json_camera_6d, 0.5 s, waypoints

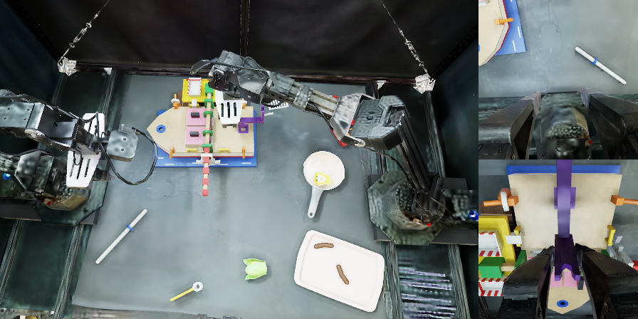R -27 -119 848, 3 33 94, 3 94 -33, 22. L -284 14 702, 16 35 92, -6 94 -35, 44. Camera 899, 0 -35 -94
{"right": {"position": [-0.027, -0.119, 0.848], "rotation": [0.999, -0.041, -0.022, 0.032, 0.943, -0.331], "gripper": 0.022}, "left": {"position": [-0.284, 0.014, 0.702], "rotation": [0.985, -0.003, -0.173, -0.059, 0.935, -0.349], "gripper": 0.044}}

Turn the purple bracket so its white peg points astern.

{"right": {"position": [-0.025, -0.117, 0.846], "rotation": [0.999, -0.045, -0.026, 0.034, 0.943, -0.332], "gripper": 0.010}, "left": {"position": [-0.284, 0.013, 0.702], "rotation": [0.985, -0.002, -0.174, -0.059, 0.936, -0.348], "gripper": 0.045}}
